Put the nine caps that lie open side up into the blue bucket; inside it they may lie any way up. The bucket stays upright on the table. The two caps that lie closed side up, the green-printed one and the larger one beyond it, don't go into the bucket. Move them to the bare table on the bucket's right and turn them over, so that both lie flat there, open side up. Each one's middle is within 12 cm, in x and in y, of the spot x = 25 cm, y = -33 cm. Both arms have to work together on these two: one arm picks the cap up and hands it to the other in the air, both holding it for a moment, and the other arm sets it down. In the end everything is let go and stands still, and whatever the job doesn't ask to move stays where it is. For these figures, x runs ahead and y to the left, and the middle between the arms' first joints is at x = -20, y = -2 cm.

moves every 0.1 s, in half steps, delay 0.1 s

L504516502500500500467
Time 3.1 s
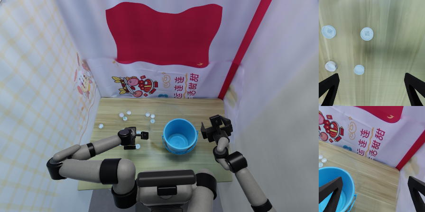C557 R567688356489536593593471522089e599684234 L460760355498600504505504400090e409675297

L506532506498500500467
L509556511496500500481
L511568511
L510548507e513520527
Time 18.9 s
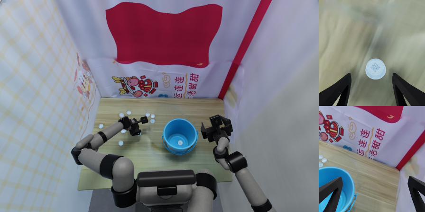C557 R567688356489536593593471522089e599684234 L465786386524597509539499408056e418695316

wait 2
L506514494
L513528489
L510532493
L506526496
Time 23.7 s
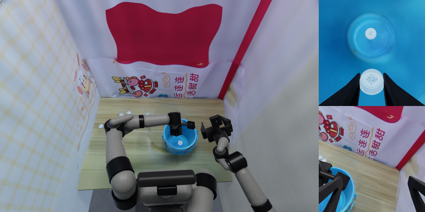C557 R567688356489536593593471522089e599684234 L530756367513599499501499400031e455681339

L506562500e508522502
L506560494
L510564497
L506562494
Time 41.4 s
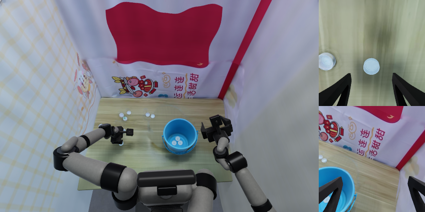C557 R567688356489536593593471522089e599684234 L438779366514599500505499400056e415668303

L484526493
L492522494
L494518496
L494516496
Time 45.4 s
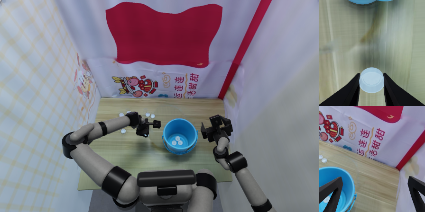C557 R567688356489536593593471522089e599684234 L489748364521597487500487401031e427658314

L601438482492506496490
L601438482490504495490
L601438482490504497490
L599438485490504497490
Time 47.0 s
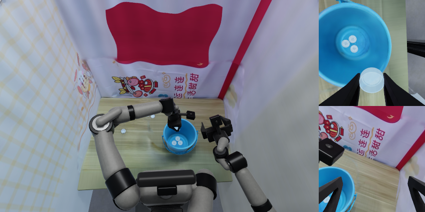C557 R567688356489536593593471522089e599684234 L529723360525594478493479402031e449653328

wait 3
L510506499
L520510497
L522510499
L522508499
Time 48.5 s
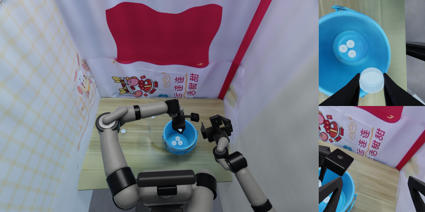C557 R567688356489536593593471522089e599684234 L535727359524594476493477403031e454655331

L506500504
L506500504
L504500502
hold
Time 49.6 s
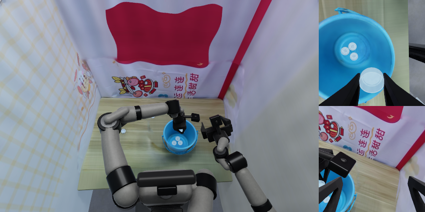C557 R567688356489536593593471522089e599684234 L536733360526594477494478403031e454660333

L498566502
L500562502
L500570502
L498568498
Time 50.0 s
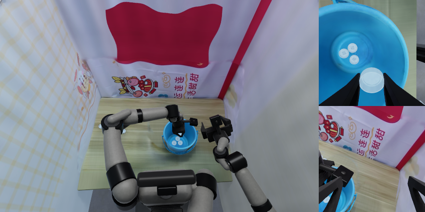C557 R567688356489536593593471522089e599684234 L536746360526594477494478403031e455668336

L498568498
L502570500
L500566498
L498568494
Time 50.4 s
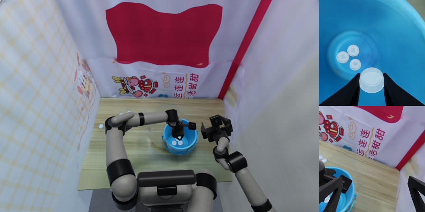C557 R567688356489536593593471522089e599684234 L536759360525594477495477403031e456676338

L500572500
L498566498
L498564494
L502566498
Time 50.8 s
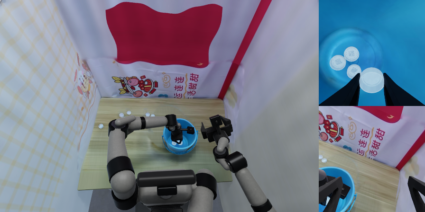C557 R567688356489536593593471522089e599684234 L536772360525594477495477403031e458684339

L500562498
L498554494
L500540498
L500534498
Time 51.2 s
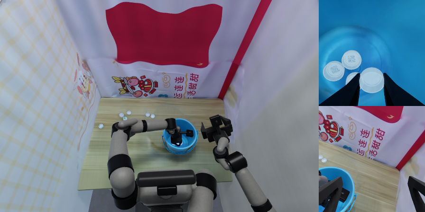C557 R567688356489536593593471522089e599684234 L536783360526594477495477403031e459690339

L498520496500502502520
L498506498500502502520
L498480498500502500521
L498460500500502500509
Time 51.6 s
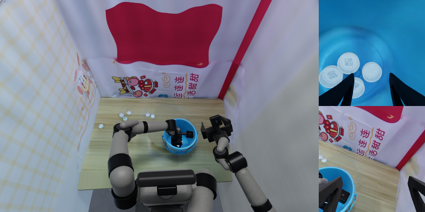C557 R567688356489536593593471522089e599684234 L537783360525594477494477403052e460689339

L498428498
L494408506
L492390506502498502500
L490386501504496502500
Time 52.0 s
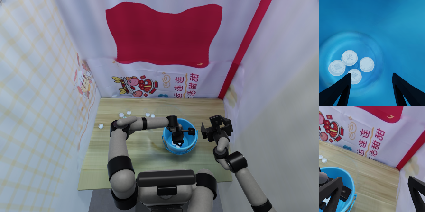C557 R567688356489536593593471522089e599684234 L537766360525594477494478403056e457680339

L482388505504494502500
L471394508504490502500
L455420514504488502500
L447444517506490502500
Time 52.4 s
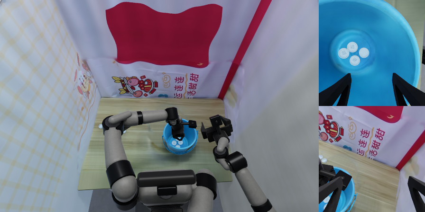C557 R567688356489536593593471522089e599684234 L534745361526595481500481402056e452669335

L433474520504490502500
L425486522504492502500
L433494518502494502500
L435502520504494500500
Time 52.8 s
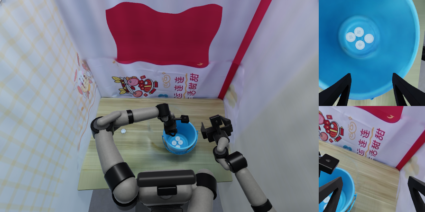C557 R567688356489536593593471522089e599684234 L521740365526595486507484402056e443664330

L429514516502494500500
L429516516502494502500
L431516516502494502500
L431520514502494502500
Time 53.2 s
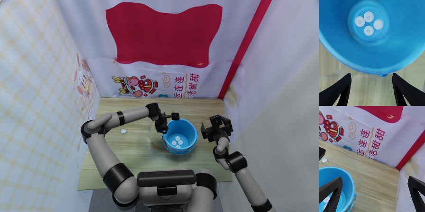C557 R567688356489536593593471522089e599684234 L509742369527596489511486402056e436662325

L433520514502494502500
L433522514502494502500
L431526514502494502500
L433528512502494502500
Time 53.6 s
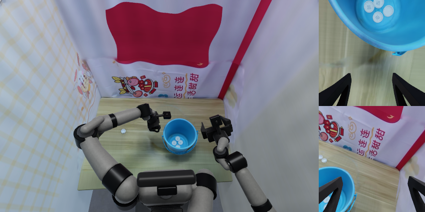C557 R567688356489536593593471522089e599684234 L497746373526596493515489402056e431662321

L433530512502494500500
L431530514502494500500
L431530512500494502500
L433532512500494502500
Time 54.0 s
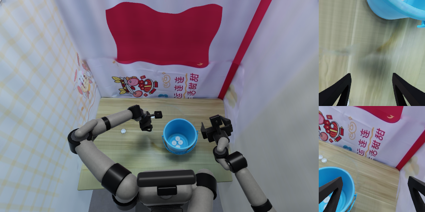C557 R567688356489536593593471522089e599684234 L484751377527596497520491402056e426663317

L435534510500494502500
L435534508500494502500
L435536508500494502500
L433538510502494502500
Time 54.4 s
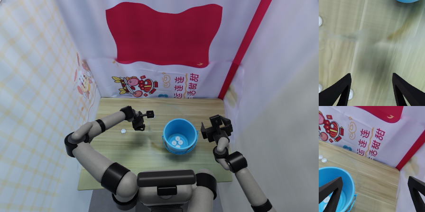C557 R567688356489536593593471522089e599684234 L473756381526596500525493403056e423665315

L438538507500494502500
L438540507500494502500
L437540511502494500500
L439538509502494502500
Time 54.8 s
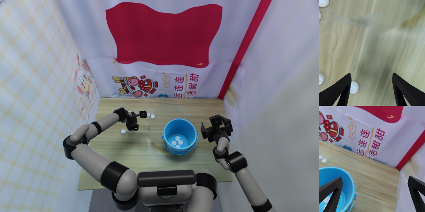C557 R567688356489536593593471522089e599684234 L462763384526596503529495404056e421668314

L439540509502494502500
L443542511502496500500
L443542509502494502500
L445542511502494502500
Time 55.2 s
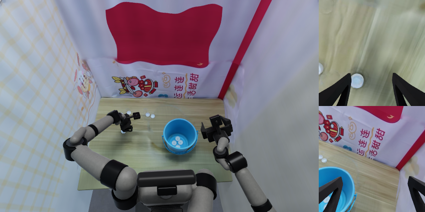C557 R567688356489536593593471522089e599684234 L450773386525597505534496406056e419673313

L455540514504496500500
L459538510504496502500
L472530504
L478522507
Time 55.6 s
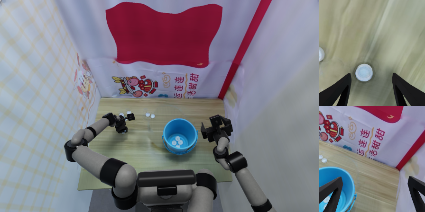C557 R567688356489536593593471522089e599684234 L442779387524597507538497408056e419677314

L484518507502500500500
L492518504
L492516502
L492512504
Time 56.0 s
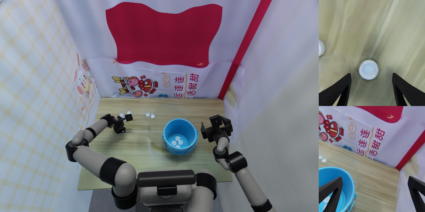C557 R567688356489536593593471522089e599684234 L439783388524597508539498408056e419679314

L494510504
L496508502502500500500
L496508502
L494508502
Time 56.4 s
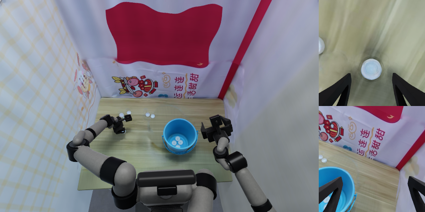C557 R567688356489536593593471522089e599684234 L438785389524597509540498408056e419681315

L496506502
hold
hold
hold
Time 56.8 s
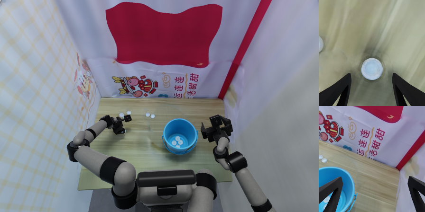C557 R567688356489536593593471522089e599684234 L437785389524597509540498408056e419681315

hold
hold
hold
L504516500
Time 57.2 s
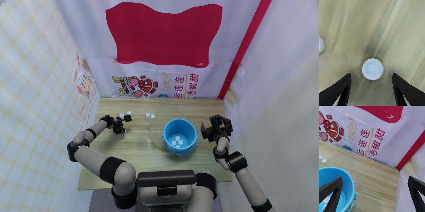C557 R567688356489536593593471522089e599684234 L437785389524597509539499408056e419682315

L508530498
L508534494
L506528496
L500518500500500502492
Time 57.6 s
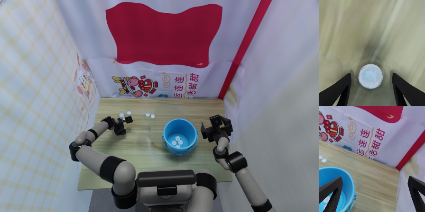C557 R567688356489536593593471522089e599684234 L439791389524597508539498408056e419685316

L500512502500500502492
L502508500500500500488
L500506500500500500493
L498504500500500500476
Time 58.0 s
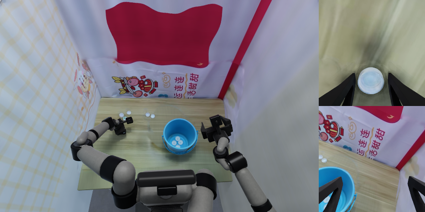C557 R567688356489536593593471522089e599684234 L439792389524597508539498408041e420686317

L498502500500500500480
L500502500500500500488
L500502500500500500488
L500502500500500500488
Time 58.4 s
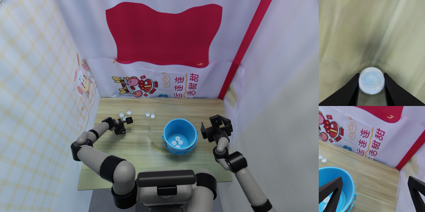C557 R567688356489536593593471522089e599684234 L439792389524597509539499408033e420685317

L504482498
L508464498
L534442494502504500490
L547434485502504502490
L567434478502506502490
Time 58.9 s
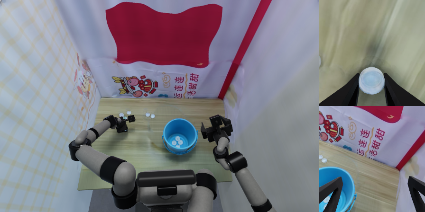C557 R567688356489536593593471522089e599684234 L447783389525596509535500406033e420680316

L577432480504508502490
L583432481504510500490
L583434479502508500490
L583438477502508502490
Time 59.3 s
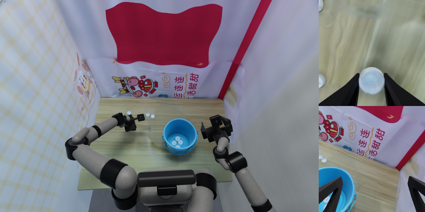C557 R567688356489536593593471522089e599684234 L464769385525596511529503404033e421672315

L587440477504510502490
L596440475504512502490
L594440475502510502490
L593438477502510500490
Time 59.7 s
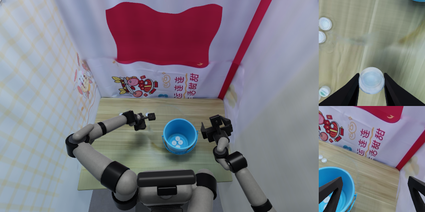C557 R567688356489536593593471522089e599684234 L482758381524596511522506403033e424667317

L593438477504512500490
L595434479504512500490
L595436477504512502490
L597436479504512502490
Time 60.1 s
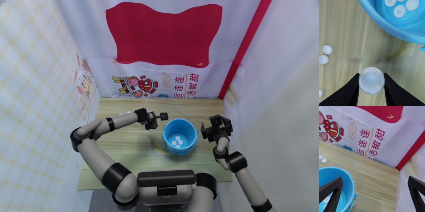C557 R567688356489536593593471522089e599684234 L500745377525596512514509401033e431663321

L598438475502512500490
L596438475504512500490
L594440475504512502490
L581448477502510502490
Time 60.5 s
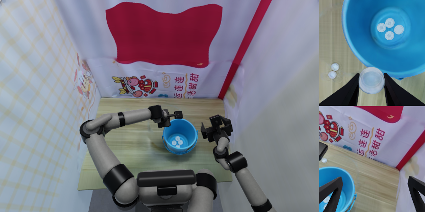C557 R567688356489536593593471522089e599684234 L520733373525596513506512401033e440659327

L567458482502506502490
L533480490
L510494495
L496502496
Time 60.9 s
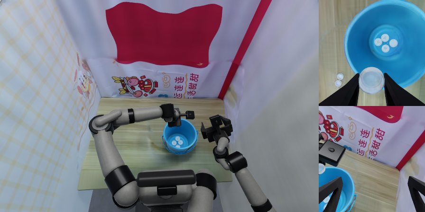C557 R567688356489536593593471522089e599684234 L529727371526596514503513401033e447657330

L494502498
L494502498
L494502498
L494502500
L496500500
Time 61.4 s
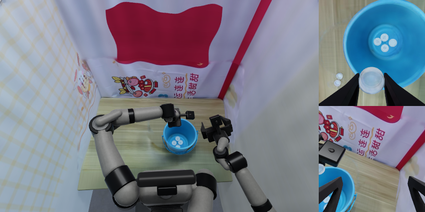C557 R567688356489536593593471522089e599684234 L529727371525596513503513401033e447659330

hold
L512520493498502498490
L527540485496502498490
L535558480490502495490
L538570474488506493490
L529562482490504493490
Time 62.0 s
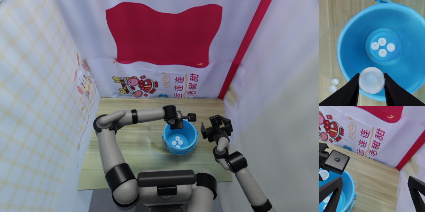C557 R567688356489536593593471522089e599684234 L534736369528596509503509400033e449664333

L525562485492504494490
L525566491494504494490
L519564489492504496490
L513566491492504496490
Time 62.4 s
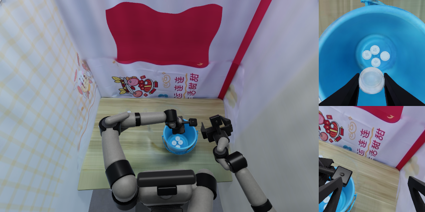C557 R567688356489536593593471522089e599684234 L537749367531595503502503400033e451672336

L510568495494504494490
L506566494494504496490
L506568492494504498490
L508570494
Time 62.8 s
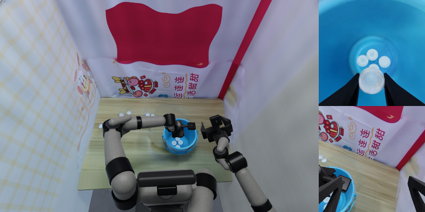C557 R567688356489536593593471522089e599684234 L538763367533594501501501400033e453681338

L506566492
L505568490
L508568494
L506546494
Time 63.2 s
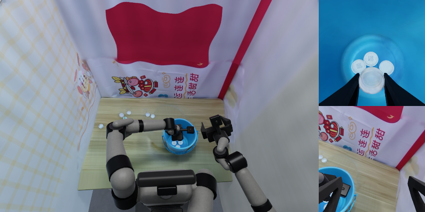C557 R567688356489536593593471522089e599684234 L538776366533594499501499400033e454688338

L506536494
L508534500
L506538498
L502538492
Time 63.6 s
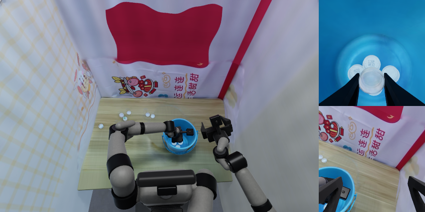C557 R567688356489536593593471522089e599684234 L538782366533594499501499400033e456692338

L506516496502502498519
L506502496502502498519
L504478498500502498520
L504458498500502498508
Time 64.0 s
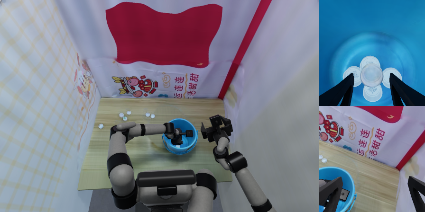C557 R567688356489536593593471522089e599684234 L539784366534594499500499400053e456692338

L504426498
L498402504
L498384506502494498500
L496382504502490498500
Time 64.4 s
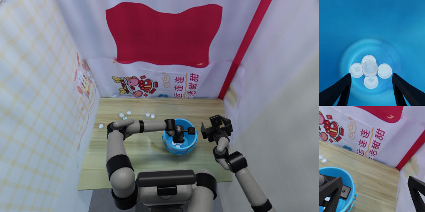C557 R567688356489536593593471522089e599684234 L540765365535594499501499400056e453684338

L483390511504484496500
L475396519504480494500
L450424533502478496500
L436446542504478496500
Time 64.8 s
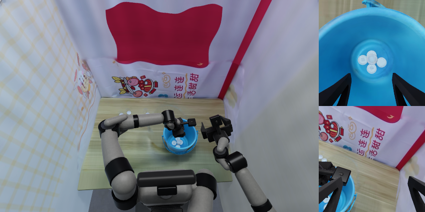C557 R567688356489536593593471522089e599684234 L536745368538592505513501401056e446676335

L429474544502480496500
L432488542502486496500
L436494540502488496500
L458492530502492496500
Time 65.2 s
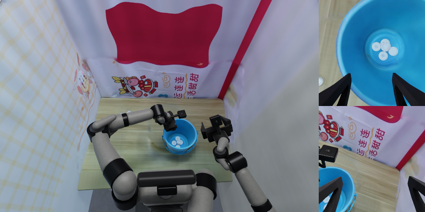C557 R567688356489536593593471522089e599684234 L521742377538592511525501403056e438673331

L460498530502492496500
L452504535502490494500
L435506544502486496500
L450508533502490498500
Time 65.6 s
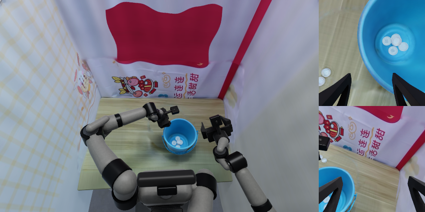C557 R567688356489536593593471522089e599684234 L510743384538591516534502406056e432672327

L458508530502492496500
L452510533502490494500
L436514542502486496500
L450512531502490498500
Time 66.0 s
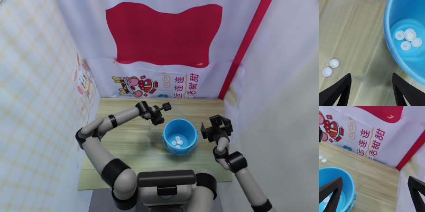C557 R567688356489536593593471522089e599684234 L502745390539590520540503408056e429672324

L460512528502492496500
L454514533502492494500
L438520543502488496500
L450514529500490498500
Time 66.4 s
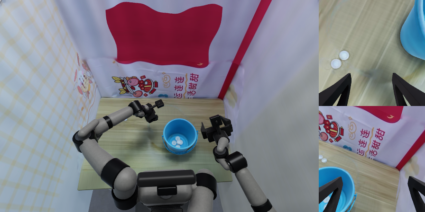C557 R567688356489536593593471522089e599684234 L492748397539589524547503412056e426674322

L460514526500492496500
L456516534502492494500
L438524541502488496500
L455520526502490498500
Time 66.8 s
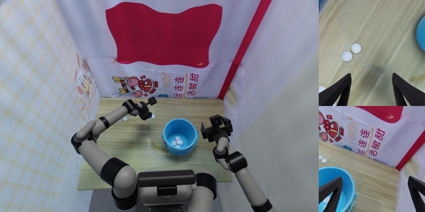C557 R567688356489536593593471522089e599684234 L481752403539588527554502416056e424676321

L461518524502492496500
L456520534502490496500
L440528539502488498500
L463522524502494496500
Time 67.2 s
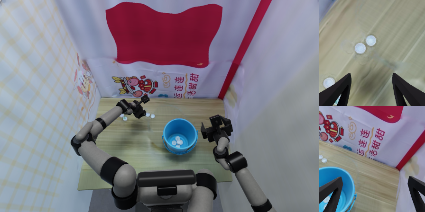C557 R567688356489536593593471522089e599684234 L472756409538587532561503420056e423679321

L467522522502494496500
L458526532502490496500
L444534537502488496500
L467528522500494496500
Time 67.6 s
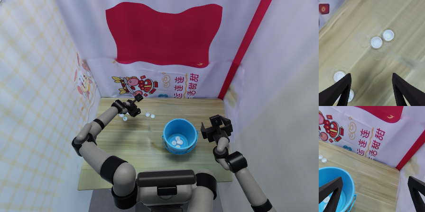C557 R567688356489536593593471522089e599684234 L461761415537586536567503426056e423683322

L477530521500496496500
L472532531502494494500
L456540534502490496500
L469534516500492498500
